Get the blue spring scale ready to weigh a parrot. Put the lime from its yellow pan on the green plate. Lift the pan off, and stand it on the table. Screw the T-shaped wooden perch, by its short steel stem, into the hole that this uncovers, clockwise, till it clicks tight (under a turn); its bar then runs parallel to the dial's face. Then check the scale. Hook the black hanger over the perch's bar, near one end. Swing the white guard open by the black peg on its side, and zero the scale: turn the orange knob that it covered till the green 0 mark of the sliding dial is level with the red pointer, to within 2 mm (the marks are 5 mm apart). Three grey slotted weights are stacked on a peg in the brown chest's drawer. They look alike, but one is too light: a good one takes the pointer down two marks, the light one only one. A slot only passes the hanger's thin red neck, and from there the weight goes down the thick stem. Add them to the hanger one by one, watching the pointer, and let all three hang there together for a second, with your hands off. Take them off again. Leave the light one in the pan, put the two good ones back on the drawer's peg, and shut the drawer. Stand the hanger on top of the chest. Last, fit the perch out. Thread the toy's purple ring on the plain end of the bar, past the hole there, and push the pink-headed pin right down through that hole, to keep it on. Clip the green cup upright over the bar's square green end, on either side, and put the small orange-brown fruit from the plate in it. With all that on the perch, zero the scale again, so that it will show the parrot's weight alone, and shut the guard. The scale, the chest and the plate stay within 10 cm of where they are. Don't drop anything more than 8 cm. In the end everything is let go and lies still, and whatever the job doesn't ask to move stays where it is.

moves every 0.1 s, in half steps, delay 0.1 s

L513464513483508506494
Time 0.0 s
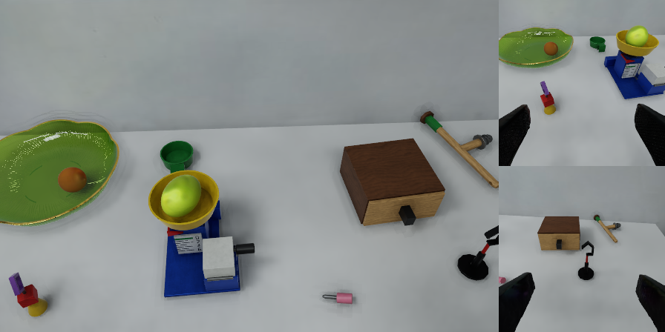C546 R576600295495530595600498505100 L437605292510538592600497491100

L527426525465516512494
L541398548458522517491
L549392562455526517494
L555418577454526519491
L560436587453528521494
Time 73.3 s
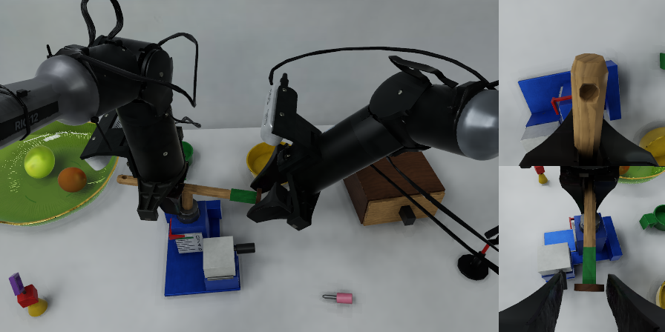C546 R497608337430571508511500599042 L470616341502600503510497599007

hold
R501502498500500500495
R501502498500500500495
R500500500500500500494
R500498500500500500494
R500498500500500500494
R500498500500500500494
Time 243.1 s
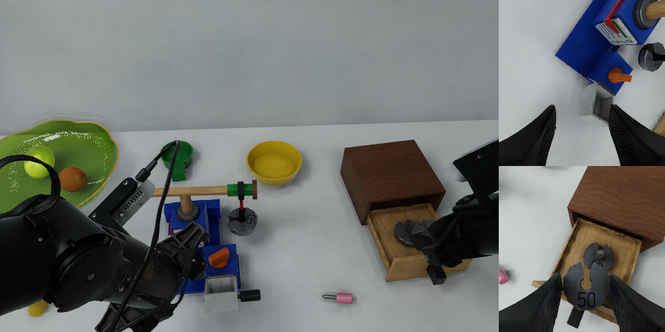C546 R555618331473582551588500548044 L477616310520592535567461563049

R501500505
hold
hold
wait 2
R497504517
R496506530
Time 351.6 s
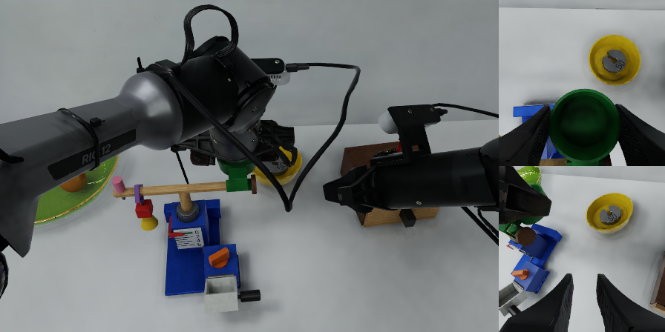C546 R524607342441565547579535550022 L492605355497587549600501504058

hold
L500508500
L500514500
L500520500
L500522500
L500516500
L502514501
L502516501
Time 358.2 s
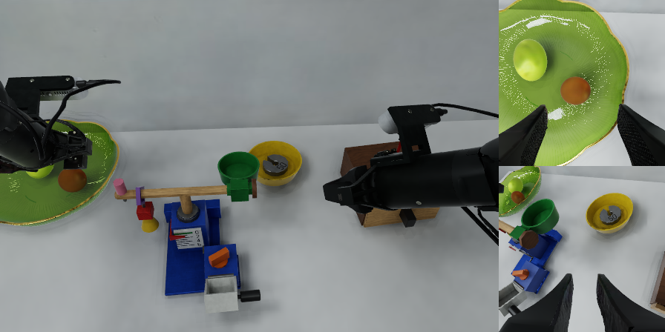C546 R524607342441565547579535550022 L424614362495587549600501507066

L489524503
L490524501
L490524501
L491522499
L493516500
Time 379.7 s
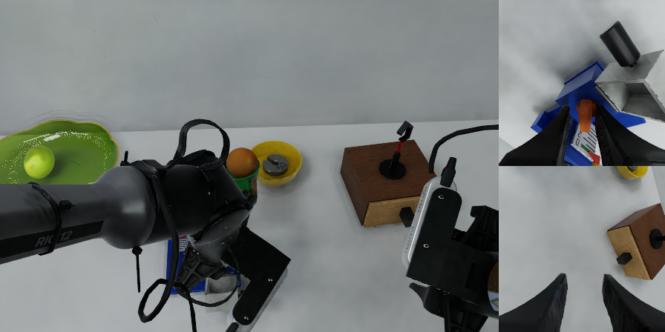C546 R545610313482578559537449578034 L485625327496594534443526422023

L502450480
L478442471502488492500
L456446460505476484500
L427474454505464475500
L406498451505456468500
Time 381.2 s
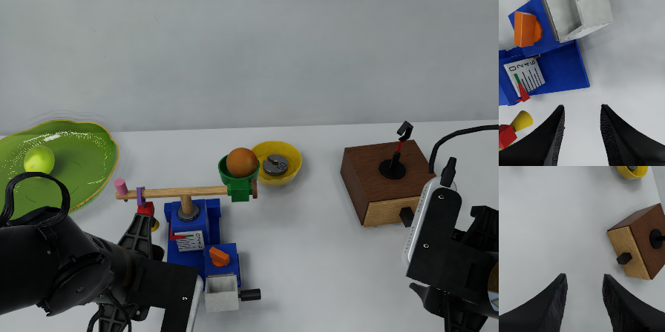C546 R545610313482578559537449578034 L464624316507591540480541411033

L500498496
L500498496
L502496497
L502496497
L502496497
L502496497
L502496497
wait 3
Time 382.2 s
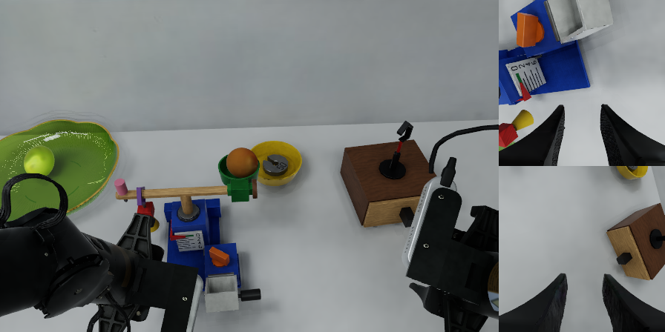C546 R545610313482578559537449578034 L464623316508591541481542411033

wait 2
L487496499499478486500
L474488496498458471500
L465484496497440459500
L464482495495432453500
L464482495494430452500
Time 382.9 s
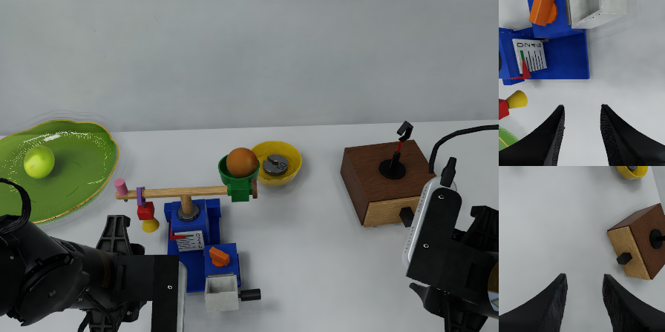C546 R545610313482578559537449578034 L460622314511590542505542409033

L463484496492430451500
R462502494501494491500 L464486497490432450500
R426504488503488483500 L464488497490434450500
R393504485504484474500 L464488497490436450508
R382506488504484470500 L464490497487436451508
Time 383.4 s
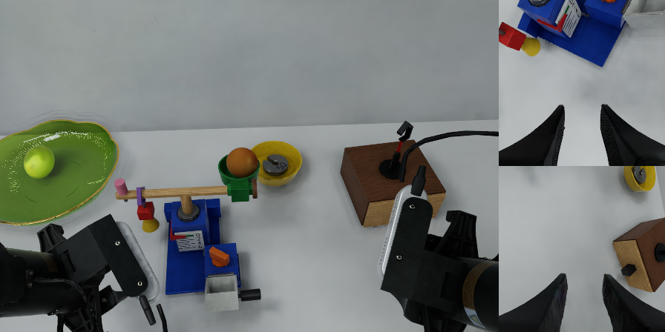C546 R537611311482579559529447580034 L453619313519587545558527423035

R375508487504482470500 L466494494486438450508
R376512485502482469500 L466496494484438449505
R383520489502484469500 L466496494482440448507
R393528492501486470500 L466496494481440447505
R404536497502488473500 L481496496486460464500
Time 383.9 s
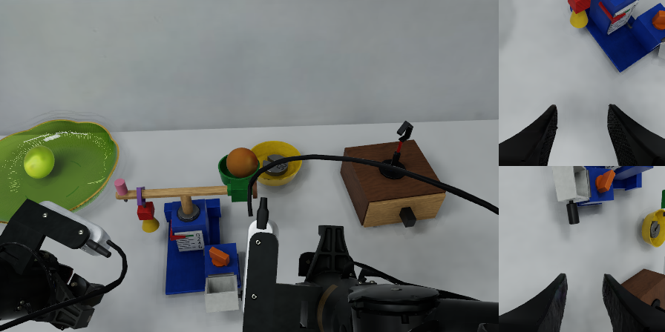C546 R510613307487580558506442581034 L445618313526584548590496457048

R411540501501488475500 L497498498492480479500
R445530502501494482500 L504500498494494490500
R477516503500498488500 L504500498497498493500
R501508503500502493500 L504500500499498495500
R505504503501502494500
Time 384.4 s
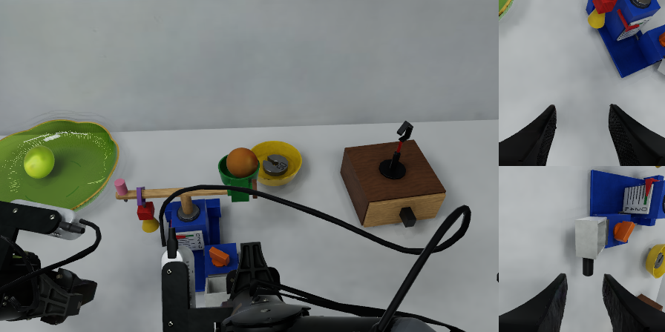C546 R496618307492581558495442581034 L443617312529583548594485469049

R506506501
R506504501
R505504503
R505504503
R505504503
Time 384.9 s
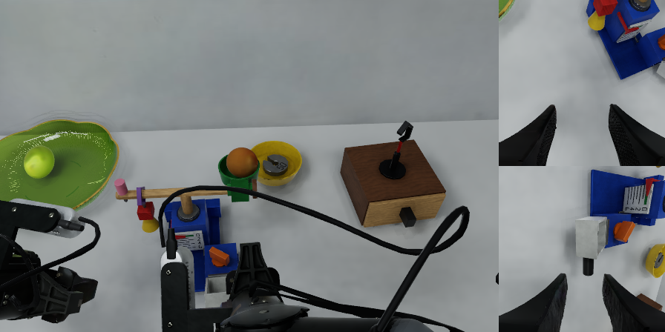C546 R496618306492581558494441581034 L443617312530583548594484470049

R505504503
R505504503
R505504503
R505504503
hold
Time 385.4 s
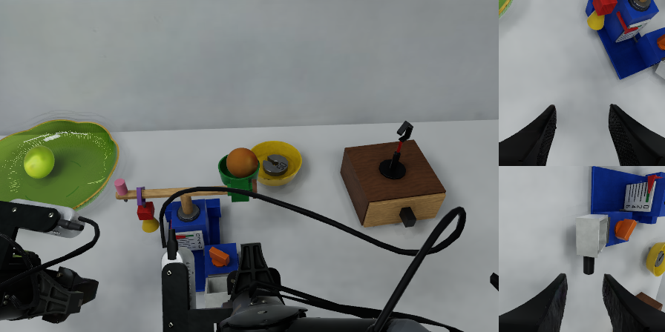C546 R496619307494581558494442581034 L444617312530583548594483470049

hold
hold
R495486513494510506500
R490472524489522514500
R487466534483532520495
R489468535481536521495
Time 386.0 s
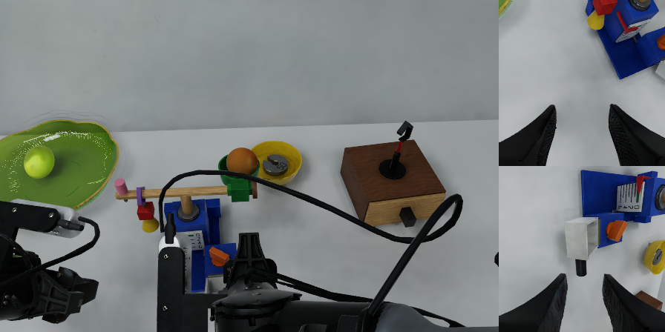C546 R495616309494582557502443582034 L444617312530583548594483470049

R487480534481538521493
R485488533481538521495
R483498532481538521500
R482506534481540521500
R482512531482538519500
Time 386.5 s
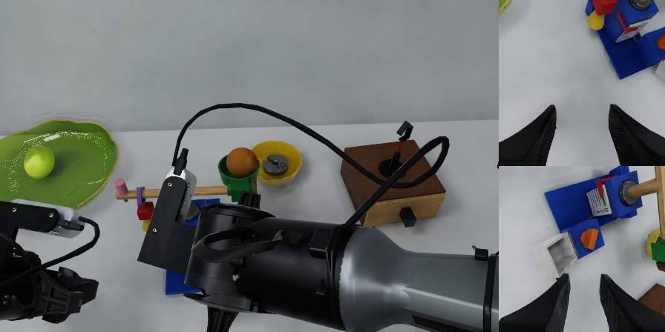C546 R491612317495587549529454584028 L444617312530583548594483470049

R484514528484536519500
R487512522486530515500
R492508514491520511500
R493506512492518509500
R493506512492518509500
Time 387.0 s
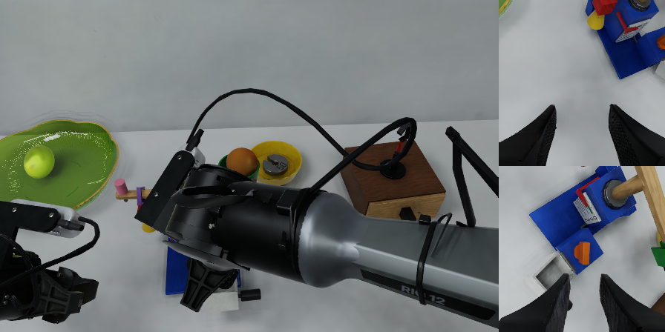C546 R488614321497590543548464580028 L444617312530583548594483470049

R492506514492518509500
R492506514492518509500
R492506514492520509500
R496506511493516508500
R498502508494510506500
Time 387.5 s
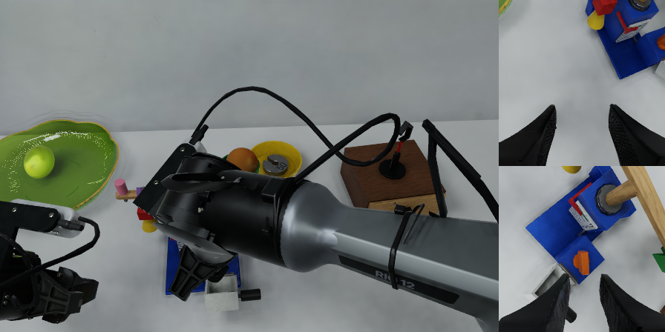C546 R486616324497592540557469576028 L444617312530583548594483470049

R500500504497506505500
R501500503498504503500
R501500503498504503500
R501500503498504503500
R499514506499500502500
R497524510498494499500
R497528512498494499500
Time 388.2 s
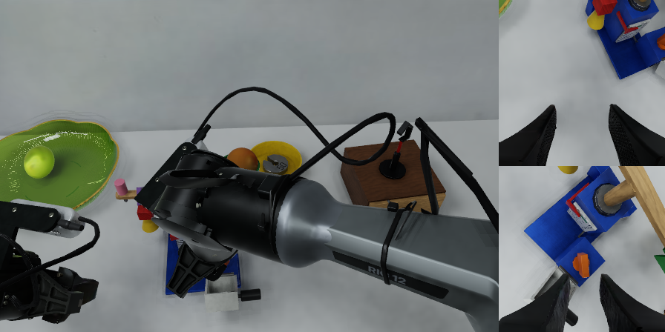C546 R485617324498592539559470575028 L444617312530583548594483470049

R497526512500494500500
R499522513
R499522513499496502500
R502520513
R503518511
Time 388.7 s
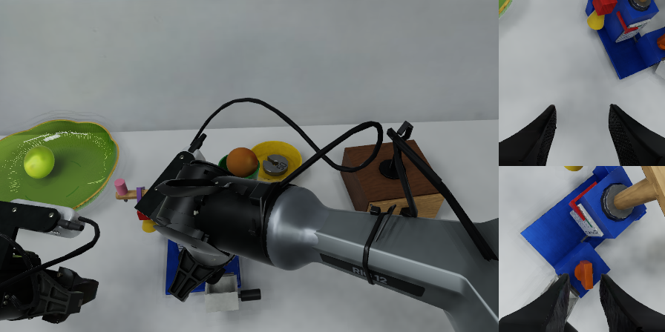C546 R485621326497592539556469577028 L444617312530583548594483470049

R501518510
R501520510
R502516508
R505512508
R503506507
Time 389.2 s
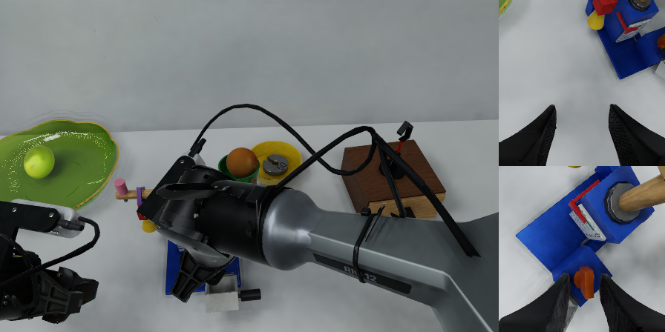C546 R484624327497592538555469578028 L444617312530583548594483470049

R503504507
R503504507
R504504505
R504504505
R501504505
R501502505
R504502505
R501502505
R501502505
R501502505
R502502504
R501502505
R502502504
R502502504
R502502504
R503502502
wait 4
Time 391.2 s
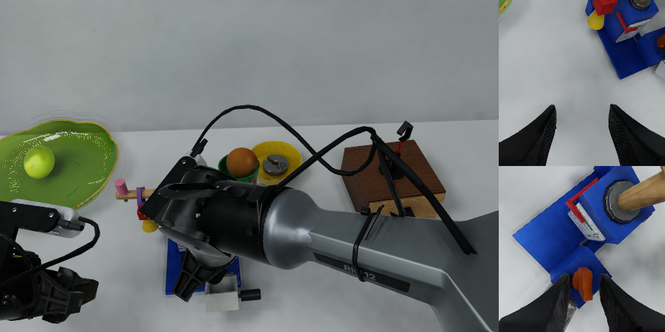C546 R485625327497592538555469578028 L444617312530583548594483470049

hold
R500500500500500500495
R500500500500500500495
R501498503500500500492
R501498503500500500492
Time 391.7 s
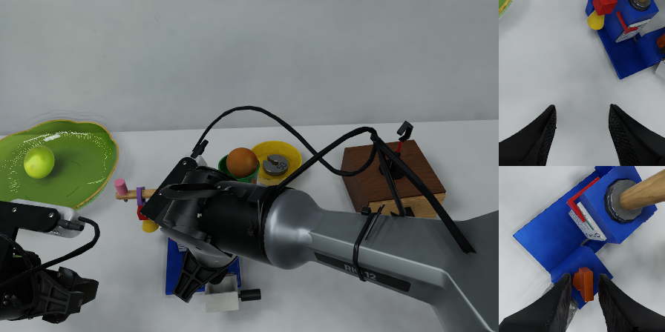C546 R485625327497593538555470578024 L444617312530583548594483470049

R502498504502500501492
R502498504502500501492
R501498503500500500492
R503498502501500498493
R503498502501500498494
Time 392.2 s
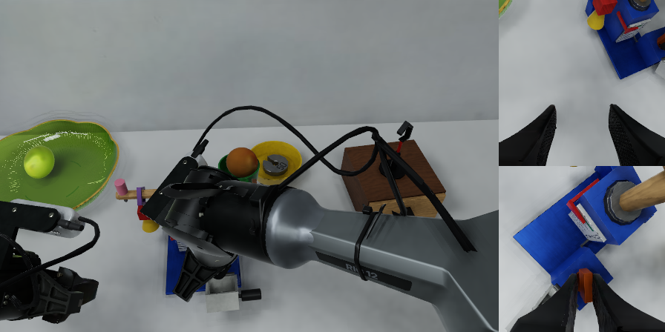C546 R484625327496592538555470578013 L444617312530583548594483470049

R502498501501500498495
R502498501501500498495
R502498501501500498506
R502498501501488494500
R502498501503476488500
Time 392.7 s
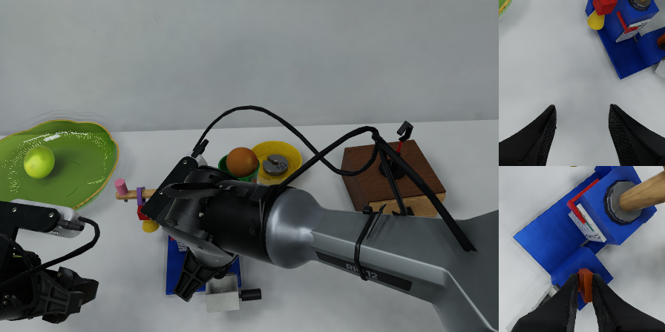C546 R484625327496592538555470578013 L444617312530583548594483470049

R502498501503466483500
R502498501504462481500
R502498501504460481500
R503498502504458481500
R503498502502470485500
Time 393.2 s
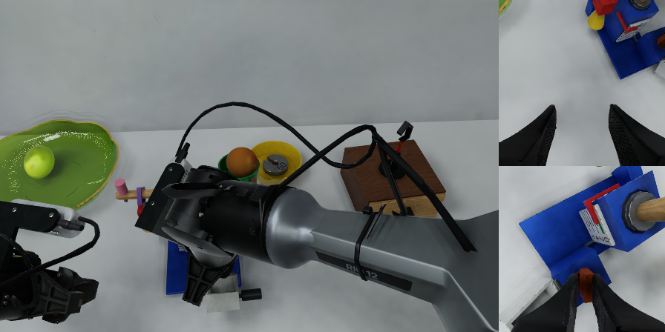C546 R484625327496592538536466587013 L444617312530583548594483470049

R503498502502482489500
R503498502501492494500
R503498502500494496500
R503498502
R503498502
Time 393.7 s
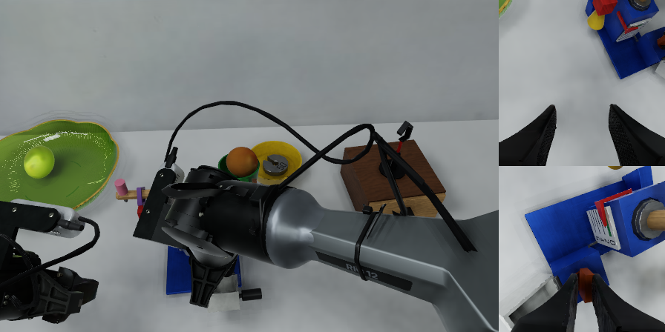C546 R484625327496592538526464590013 L444617312530583548594483470049

R503498502
R503498502
R503498502
hold
hold
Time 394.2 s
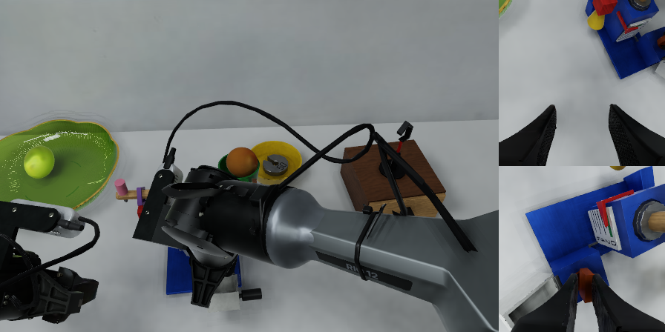C546 R484625327496592538524464590013 L444617312530583548594483470049

hold
hold
hold
R501498503502502501514
R501498503502502501511
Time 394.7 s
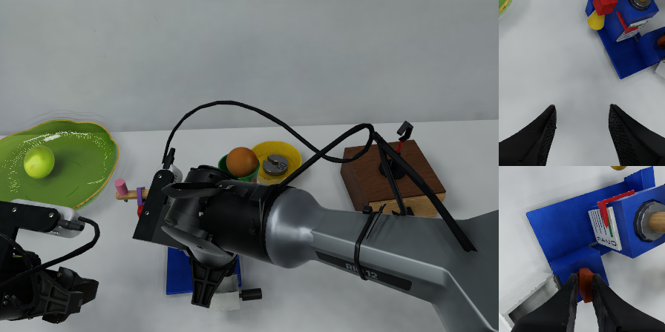C546 R484625327496592538523464590014 L444617312530583548594483470049

R500500500502502501507
R499502495
R499502495
R499502495
R503478483
R507452472
R526436453508494498506
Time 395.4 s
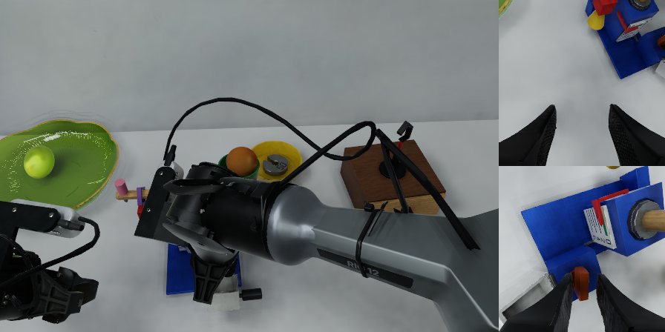C546 R485624328497592539523463590022 L444617312530583548594483470049

R536432435514484497506
R541458427521476492509
R535482430523474493506
R525498443522476494500
R511510453517480499505
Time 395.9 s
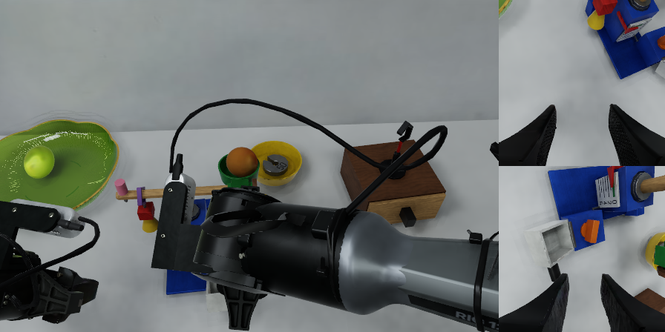C546 R495614317499588548508452587031 L444617312530583548594483470049

R504516463512486500505
R498520468509488501500
R496520472506492501500
R495516474505492503500
R494514475505494503500
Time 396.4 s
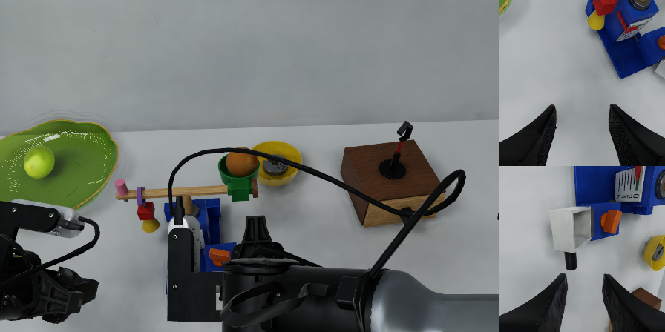C546 R498617312498583555497445583034 L444617312530583548594483470049

R494514475505494503500
R495514476505494503500
R495514476502494504500
R493508480501496505500
R492504482500498507500
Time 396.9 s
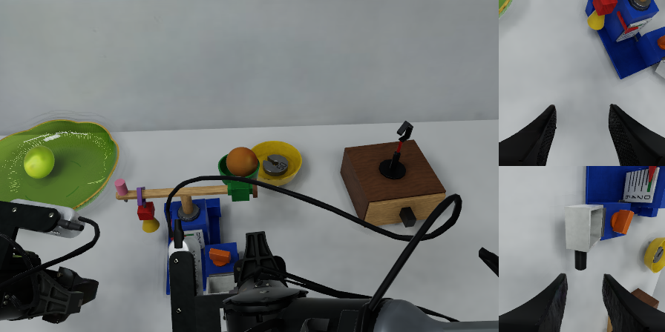C546 R499619310497581558492442581034 L444617312530583548594483470049

R491502483499500506500
R493502484499500506500
R492502486499500506500
R492504486499500506500
R493504484499500506500
R493502484499500506500
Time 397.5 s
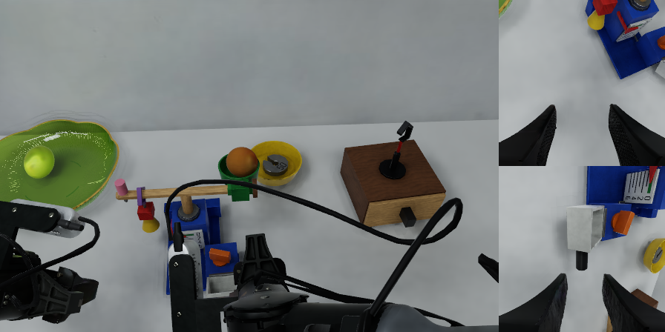C546 R499619310497581559491441580034 L444617312530583548594483470049

R493504484497500505500
R495504485497500505500
R493504484497500505500
R493504484497500505500
R495504485497500505500
R493504484497500505500
R493504484497500505500
R495504485497500505500
R493504484497500505500
R493504484497500505500
R495504485497500505500
R493504484497500505500
R492504486497500505500
R495504485497500505500
R493502484497500505500
R493504484497500505500
R495504485497500505500
R492504486498500508500
R492504486497500505500
R495504485497500505500
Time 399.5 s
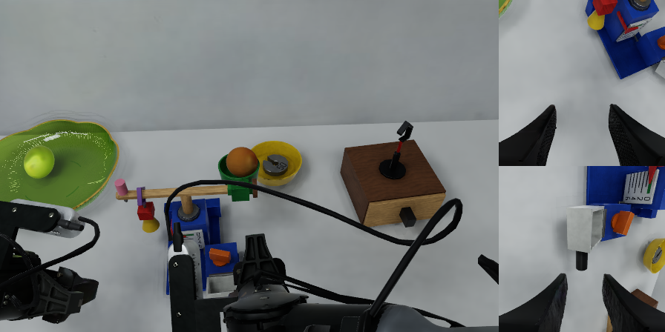C546 R498619310497581559492441580034 L444617312530583548594483470049

R495504485497500505500
R495504485497500505500
R495502485497500505500
R495504485497500505500
R494504487497500505500
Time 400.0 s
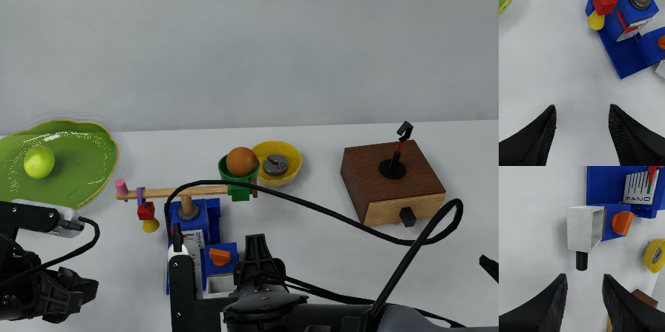C546 R498619310497581559492441580034 L444617312530583548594483470049

R494504487497500505500
R495504488
R493518496
R492530505
R493534508
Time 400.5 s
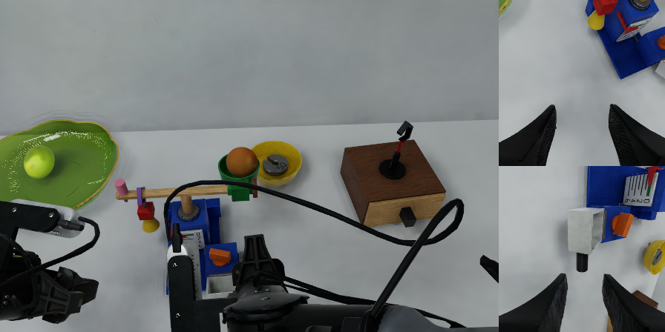C546 R498620310495581559492441580034 L444617312530583548594483470049

R497536512
R497534512
R498532511
R499528509
R500526507
